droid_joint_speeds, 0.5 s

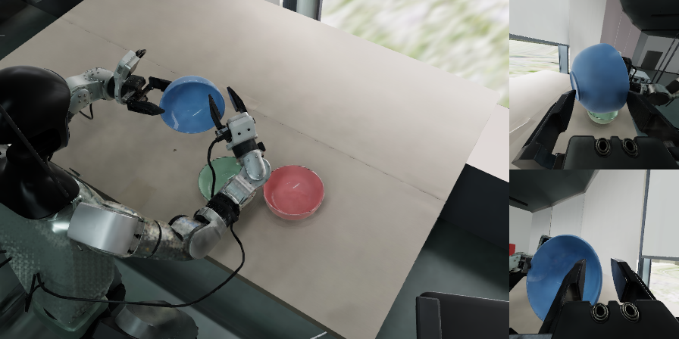R joints -44 -20 -5 32 39 -17 65, 377 -83 229, 42 78 46, 85 -52 11, 35. L joints -43 32 -5 4 -43 29 -59, 327 15 208, 21 -98 7, -97 -19 14, 71. Camera -242 -575 1022, 50 33 -80, 55 -83 0

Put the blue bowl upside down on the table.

[0.26, -0.30, -0.12, -0.38, 0.19, 0.43, -0.16, 0.55, -0.03, 0.20, -0.05, -0.07, 0.23, -0.22, -0.17, 0.63]
